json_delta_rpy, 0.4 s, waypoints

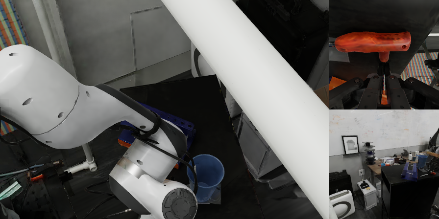R 408 -102 18, 4 50 -87, -100 8 0, 5. Camera 244 -507 1035, 26 51 -82, 89 -45 0

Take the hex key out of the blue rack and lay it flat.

{"arm": {"position": {"x": -1.4, "y": -0.5, "z": 2.1}, "rotation": {"roll": 0.0, "pitch": -0.2, "yaw": -0.2}, "grip": 0.00}}
